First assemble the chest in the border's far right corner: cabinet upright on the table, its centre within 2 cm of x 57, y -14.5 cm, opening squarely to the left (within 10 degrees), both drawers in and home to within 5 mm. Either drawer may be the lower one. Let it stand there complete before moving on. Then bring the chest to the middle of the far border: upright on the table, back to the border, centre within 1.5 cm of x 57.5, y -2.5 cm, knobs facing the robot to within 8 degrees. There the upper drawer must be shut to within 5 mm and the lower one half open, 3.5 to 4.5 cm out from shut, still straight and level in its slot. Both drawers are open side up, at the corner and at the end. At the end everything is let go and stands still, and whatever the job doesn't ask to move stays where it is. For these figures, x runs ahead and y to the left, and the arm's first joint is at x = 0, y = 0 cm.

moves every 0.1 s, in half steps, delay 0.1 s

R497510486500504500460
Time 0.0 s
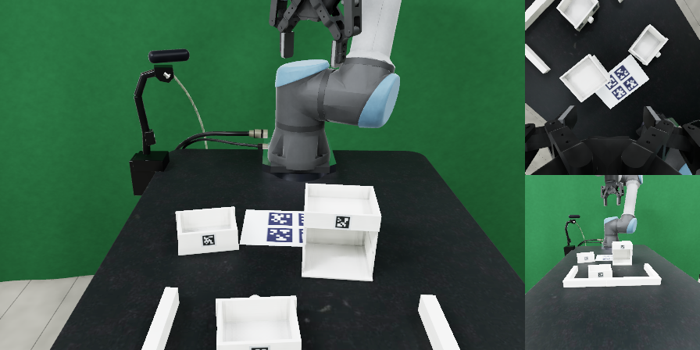C524 R519532417500600503427497568085

R493522473500508500460
R485544445500518500460
R479562430500524500460
R475580408500532500474
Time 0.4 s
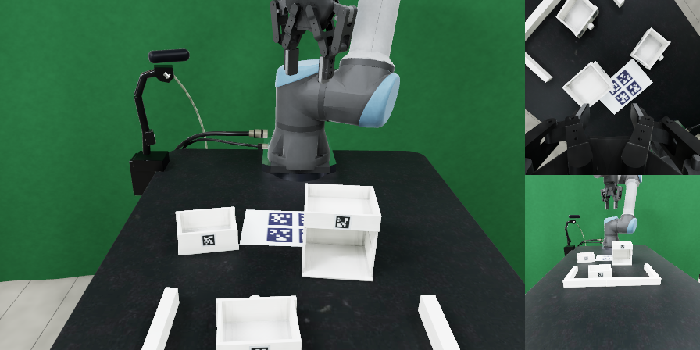C524 R517536410499600503432497573049

R474586400500534498483
R474590394500536498495
R472590396498534498500
R472590396498534500500
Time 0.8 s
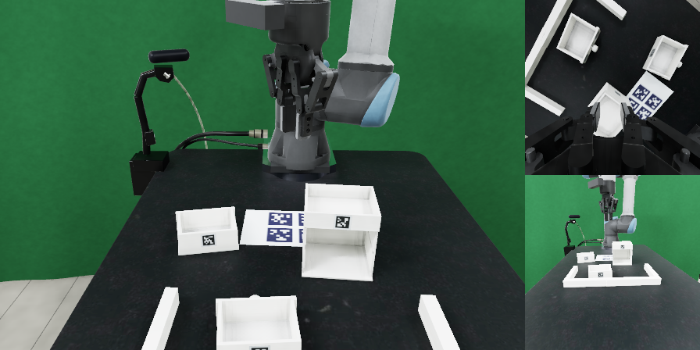C524 R512551392500600502449498586028

R472588394500534500500
R472588394500536500500
R472590394500536500500
R472592398498534500500
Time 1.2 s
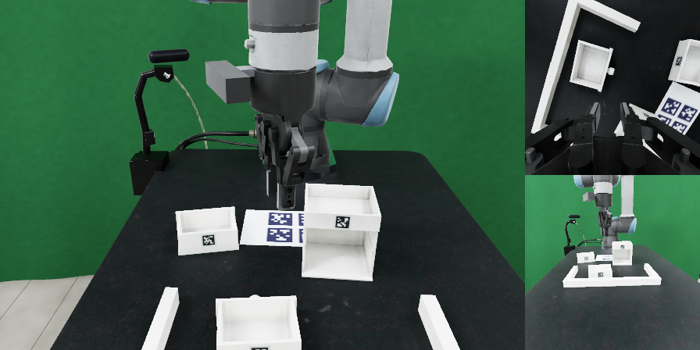C524 R506567372500600501470499595028

R474590400500532500500
R478580416500528500500
R481572427500526500500
R490558457500516500500
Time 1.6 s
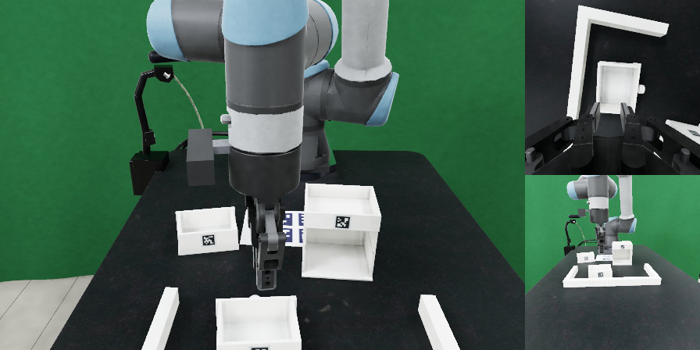C524 R501582355500600500489500599028

R496550476500508500500
R499534494
R500528500
R502516504
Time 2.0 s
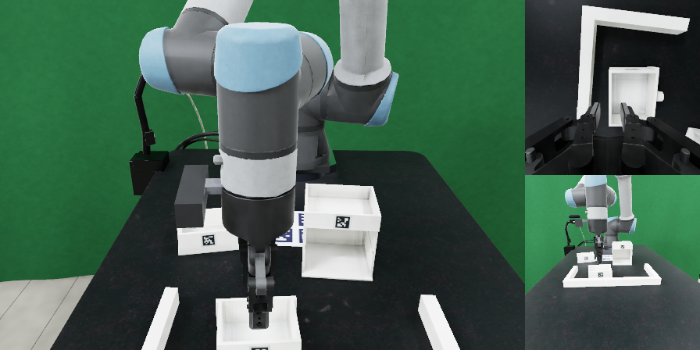C524 R500590350500600499494501600028

R502510504
R502506504
R502506504
R502506504
R502506504
R502504504
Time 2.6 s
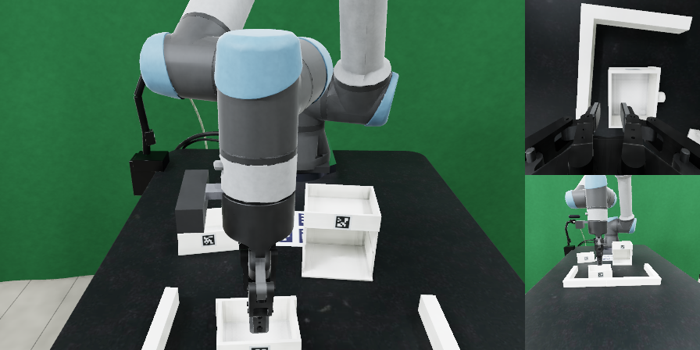C524 R500591350500600499494501600028

R500502502
R500502502
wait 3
R500520498
R500540496
R500552496
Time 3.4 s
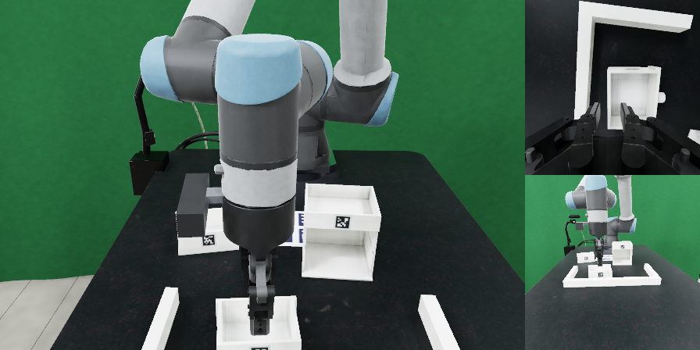C524 R500593350500600500494500600028

R500548498
R500536498
R500528500
R500514500500500500472
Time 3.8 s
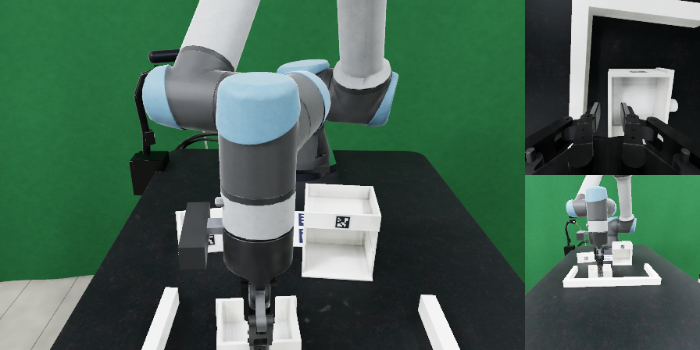C524 R500601350500600500494500600028

R500506500500500500472
R500500500500500500472
R500500500500500500487
R500500500500500500495
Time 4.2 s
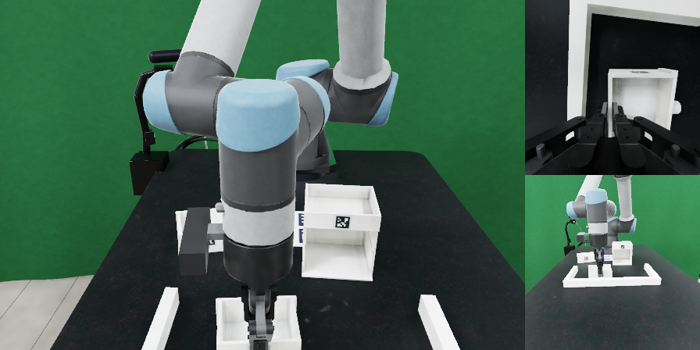C524 R500602350500600500494500600005

R500500500500500500495
R500500500500500500495
hold
R500482500
R502464500
R522444504500522500495
R543436510500542500495
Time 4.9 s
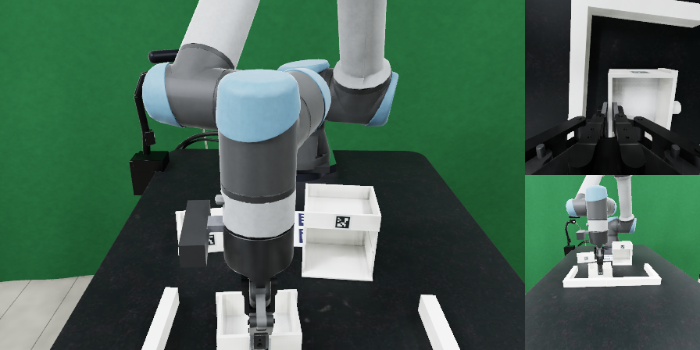C524 R501599350500600501496500600005

R559446512500558500495
R560464514498556500495
R547488512498542500495
R533500509498530500495
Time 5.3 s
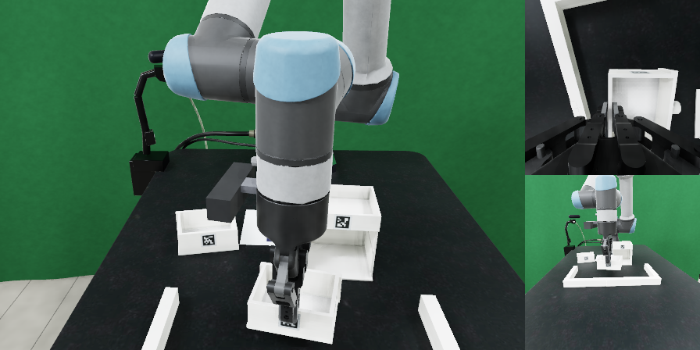C524 R510591352500600501528499596005

R514508503500514500495
R506510499500506500495
R502508498
R500502498
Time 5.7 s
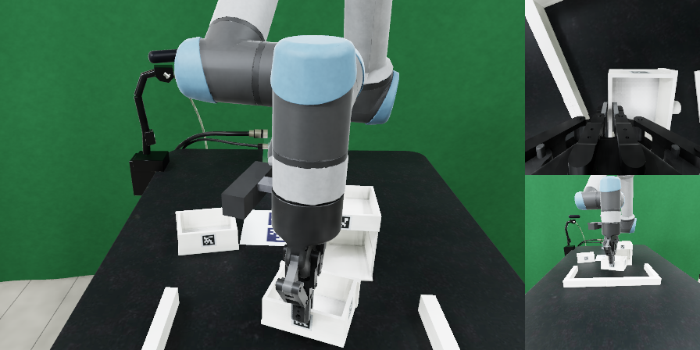C524 R513593353500600501537499593005

hold
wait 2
R500514500
R498530498
R500542498
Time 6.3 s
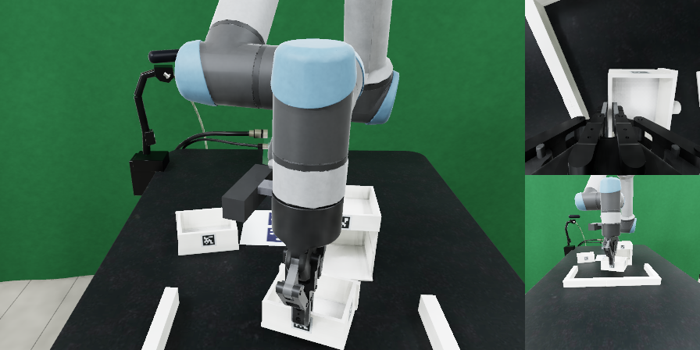C524 R513594353500600500537500593005

R500542500
R500532502
R500522502
R500510500500498500523
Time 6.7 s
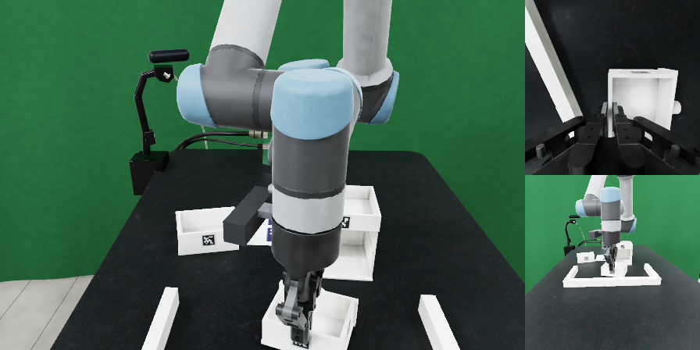C524 R513601353500600500537500593005

R500506500500498500523
R500502500500500500523
R500502500500500500512
hold
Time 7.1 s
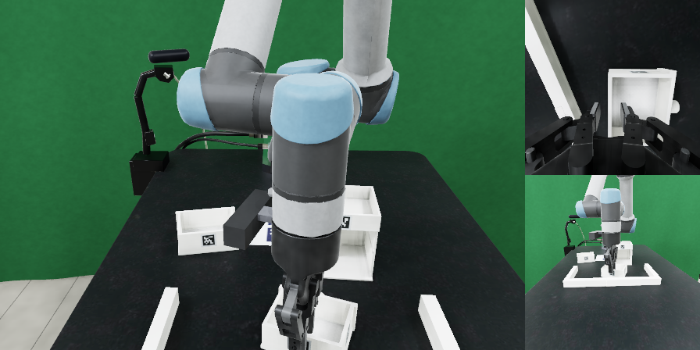C524 R513602353500600500536500593028

hold
hold
hold
R500482500
R500462500
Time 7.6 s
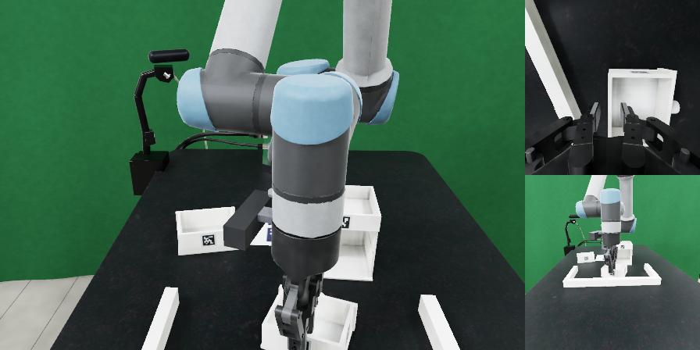C524 R513602353500600500536500593028

R500436504
R503422506
R515424533498494500500
R526434558498488500500
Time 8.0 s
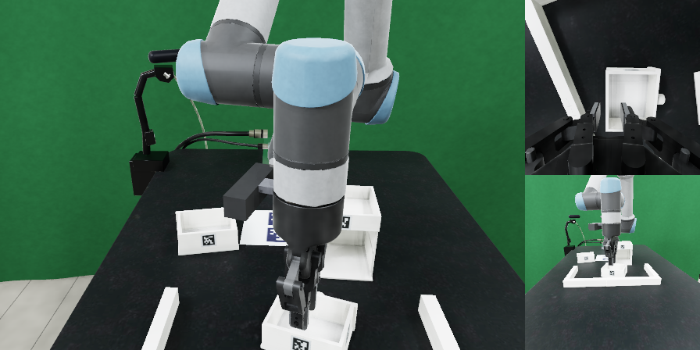C524 R514592355500600501536499593028

R541434593498482500500
R550426608500478500500
R555422617500476500500
R555426617500476500500
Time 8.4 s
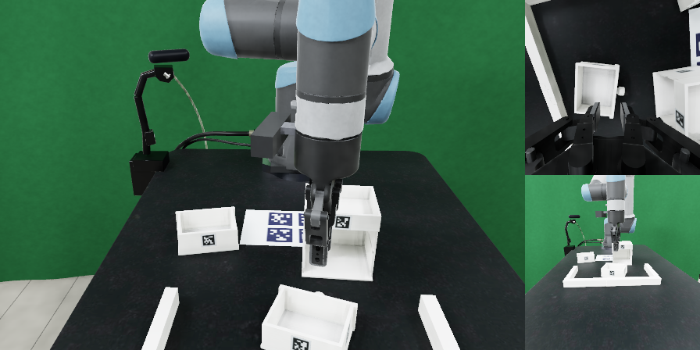C524 R521580371500600501525499597028

R546434602498480500500
R541444589498484500500
R528472558500488500500
R520496540500492500500
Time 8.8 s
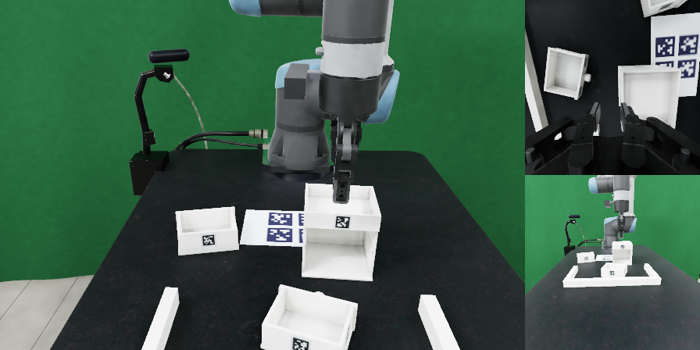C524 R529569389500600500513500599028

R508514517
R503514508
R502508500
hold
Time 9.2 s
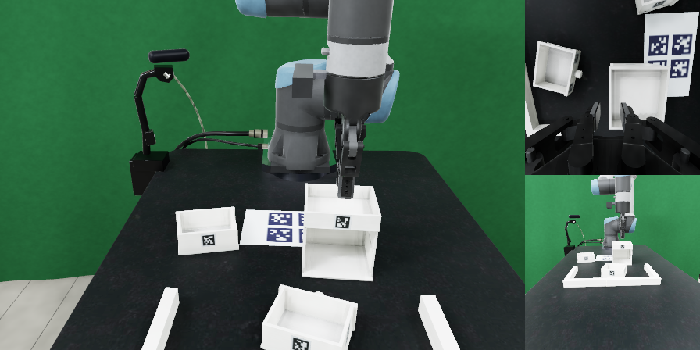C524 R531571393500600500511500599028

hold
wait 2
R500512500
R498526500
R498540500
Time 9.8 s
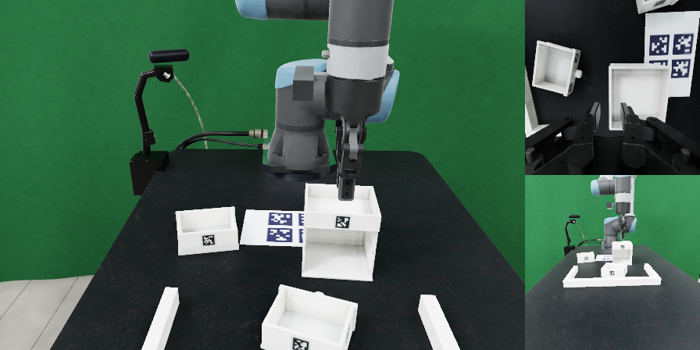C524 R531572393500600500511500599028

R498544500
R500540500
R500534500
R500522500
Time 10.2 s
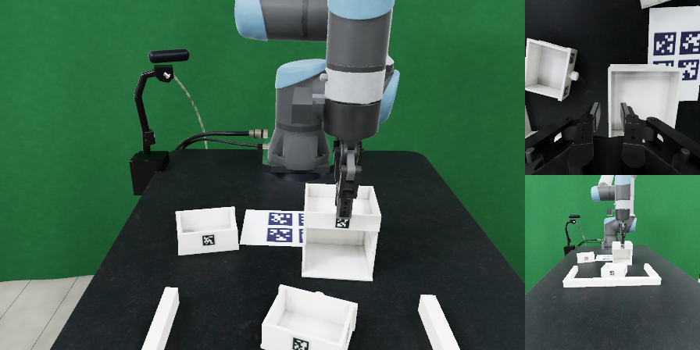C524 R531579393500600500511500599028

R500518500
R500508498500500502472
R500504500500500500472
R498500500500500500472
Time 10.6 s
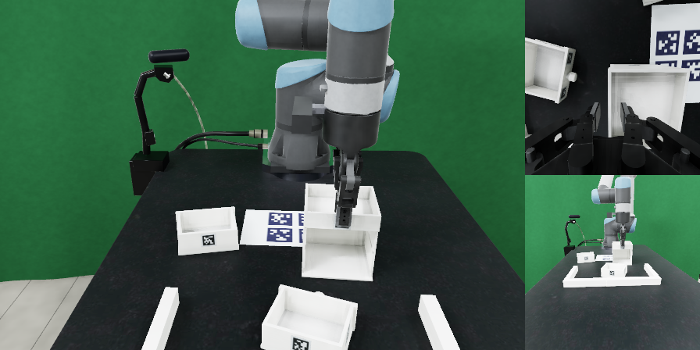C524 R531582393500600500511500599020

R498500500500500500487
R500500498500500500495
R500498498500500500495
R500500498500500500495
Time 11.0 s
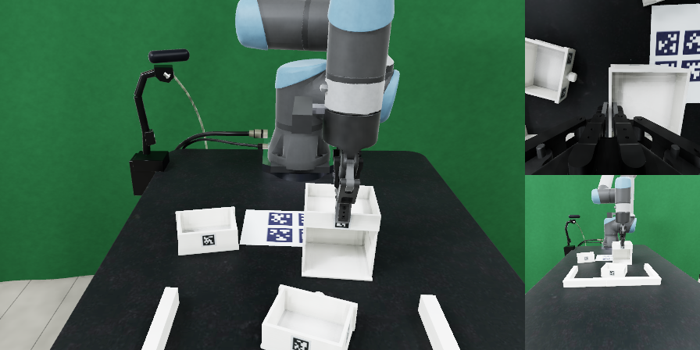C524 R531582393500600500510500599005

R498500500
R498480498
R498460498500498500495
R480436480500474500495
R460430462500450500495
R440434441500426500495
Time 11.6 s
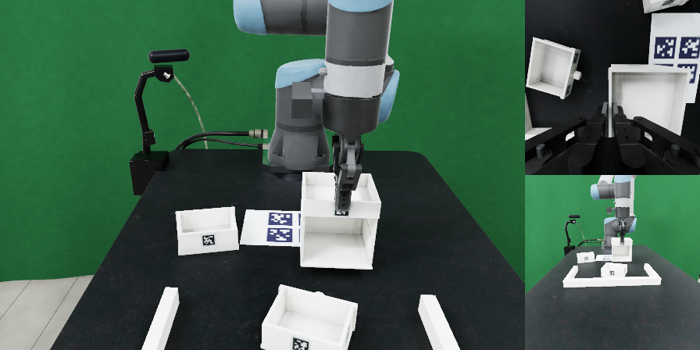C524 R529575391500600501501499600005

R434444436500420500495
R429466432500414500495
R429482432500414500495
R429498432500412500495
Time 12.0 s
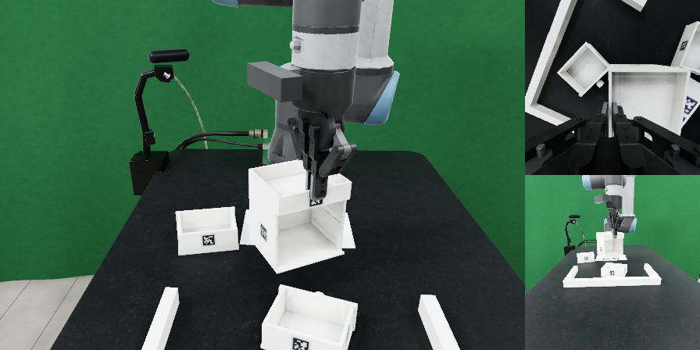C524 R517566379500600501452500588005

R429498432500412500495
R429504434500414500495
R429508434500414500495
R436516440500422500495
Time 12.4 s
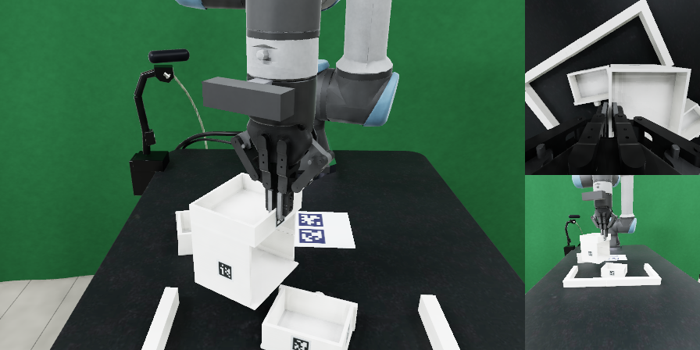C524 R505566367500600500413500549005

R443518445500430500495
R458520460500452500495
R469522471500466500495
R485520485500484500495
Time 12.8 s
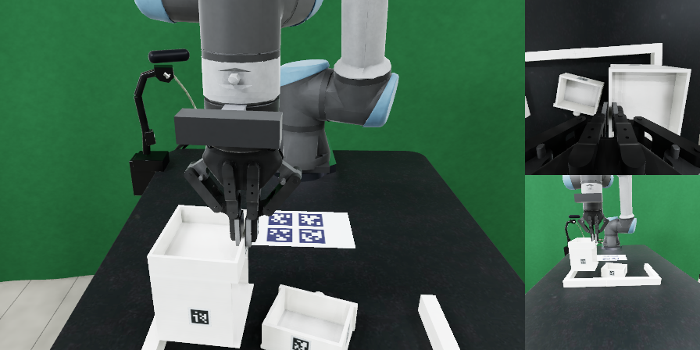C524 R495570358500600501401500511005

R491518493498492500495
R496510498
R498504500
hold
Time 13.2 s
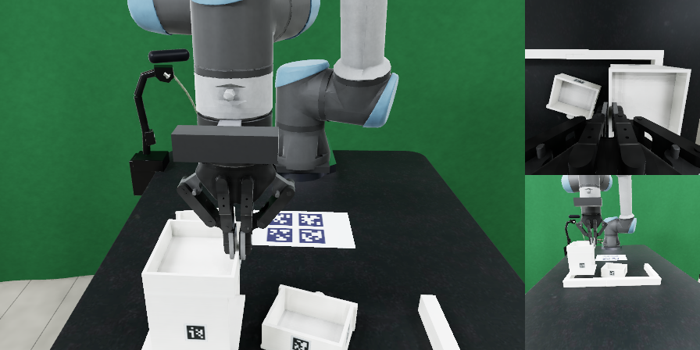C524 R494573357500600500400500505005

hold
R500516500
R502532502
R502542502
R502542502
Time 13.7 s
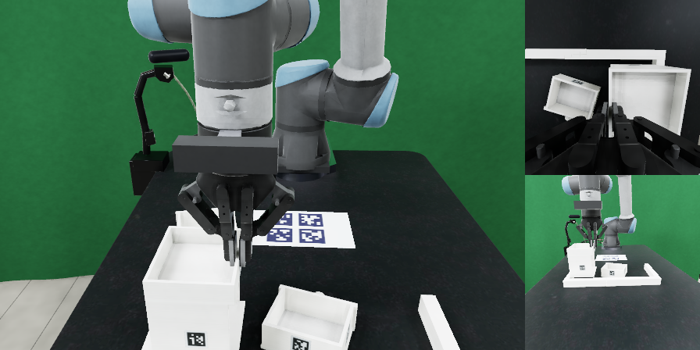C524 R494576357500600500400500505005

R502532500
R502524500
R500510500502500500527
R500506500502500500527
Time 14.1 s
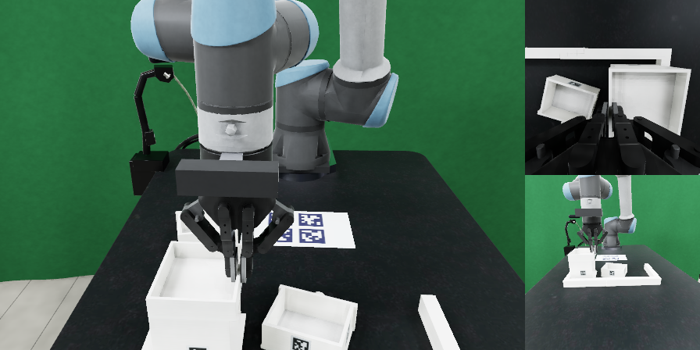C524 R494581357500600500400500505005

R502502500500500500527
R502502500500500500516
hold
hold
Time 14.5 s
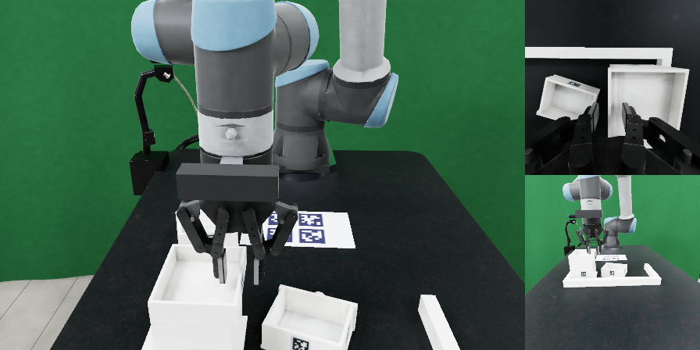C524 R494582357500600500400500505032

hold
hold
R500482500
R502464500
R522456516492506501508
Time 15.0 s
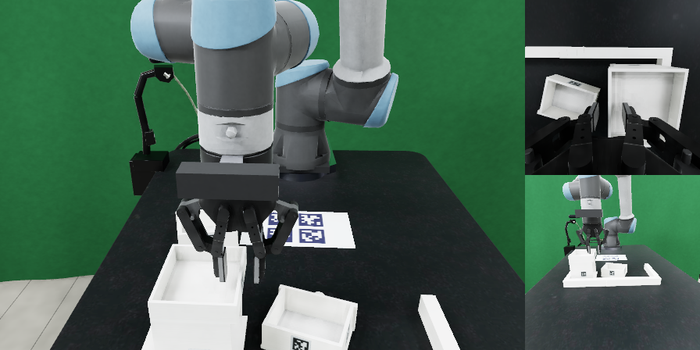C524 R494581357500600501400500505032

R541462532486514501508
R572484557476524502508
R589502570470530505500
R598536577469530507500
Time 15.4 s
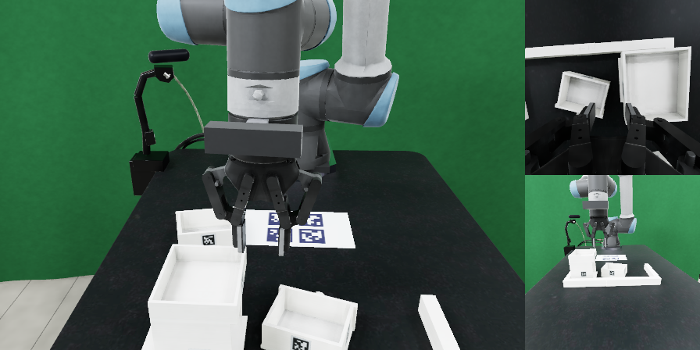C524 R503576364498600491401500515040

R591556572471530507500
R576566561476524506500
R563560550480520506500
R537550527488512505500
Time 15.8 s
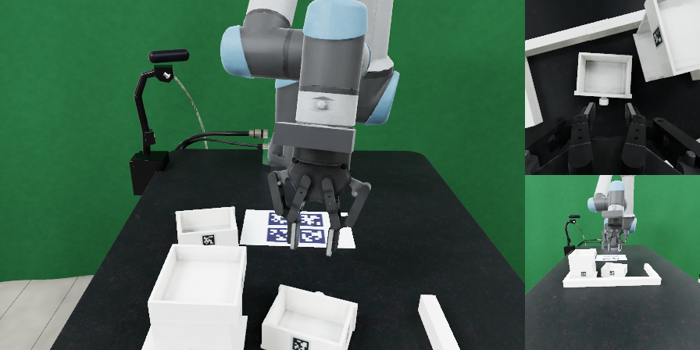C524 R519586377491596474405500533040

R517548510494508503500
R502534498
R500524498
R498510498
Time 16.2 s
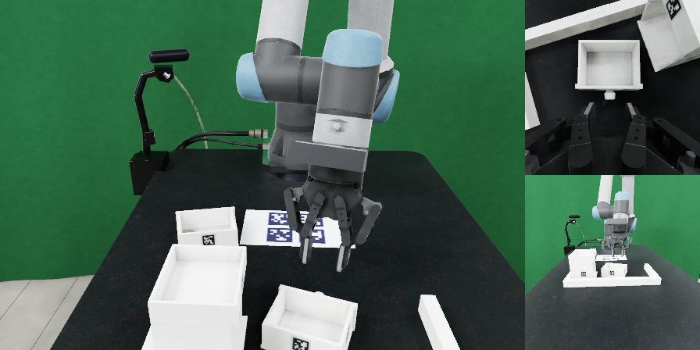C524 R522593379488595471407500537040

R498504500
hold
hold
R498516496
R497530492
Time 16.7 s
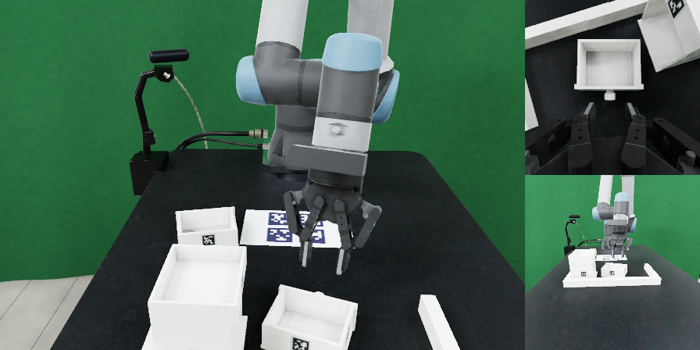C524 R522594378488595471407500537040

R497544488
R495546486
R495542486
R495534488
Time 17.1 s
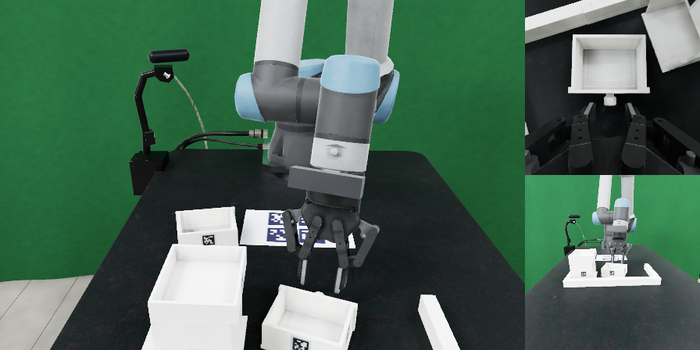C524 R522602376488595471407500537040

R497524490
R497518492
R497508494500500500460
R498502498500500500460
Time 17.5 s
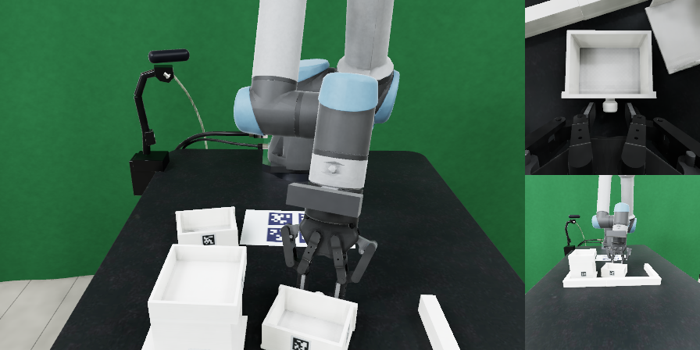C524 R521606375488595471407500537039

R498498498500500500460
R498498498500500500475
R498498498500500500482
R498498498500500500482
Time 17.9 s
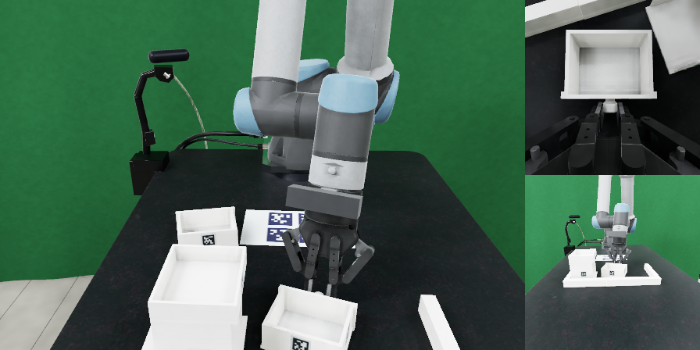C524 R521606375488595472407500537017

R498498500500500500482
R500498500
hold
R502480500
R502462498
R517446488500524500490
R530446481500546500490
R545448472498572500490
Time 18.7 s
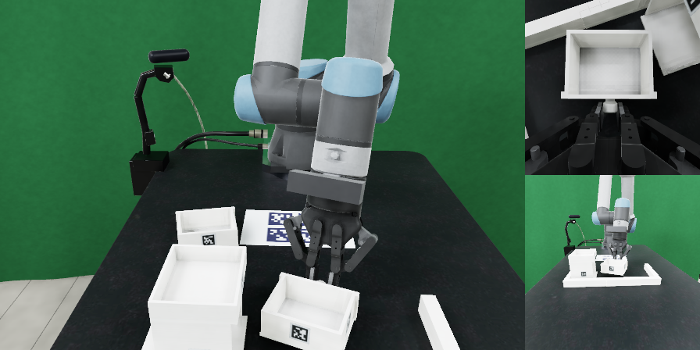C524 R523600374486595473410500544017

R549452469498578500490
R541456462500584500490
R526458457500584500490
R499464452500584500490
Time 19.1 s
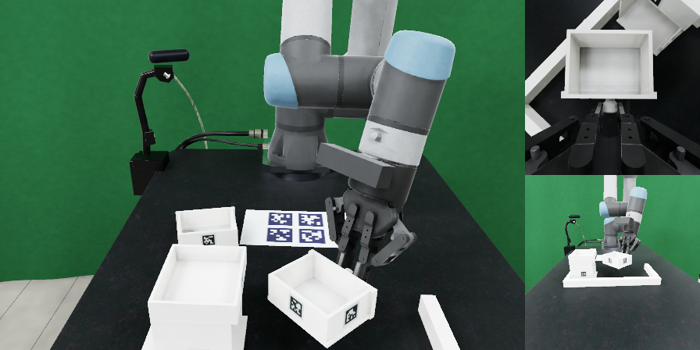C524 R530591368475595483442500582017

R485470449500582500490
R475476452500572500490
R476480458500564502490
R473492472502544502490
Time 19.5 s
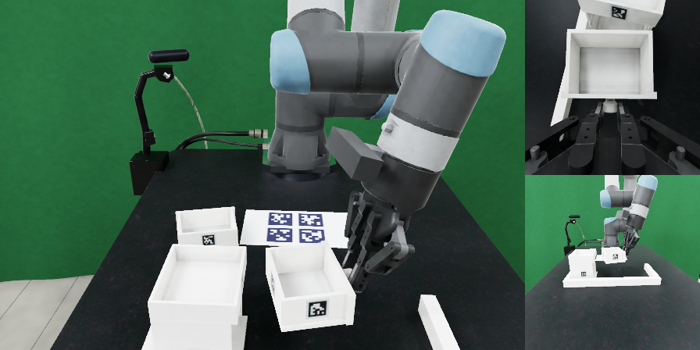C524 R528585359470595496489500599017

R468500483502530500490
R473508495500512500490
R478508498
R490508501
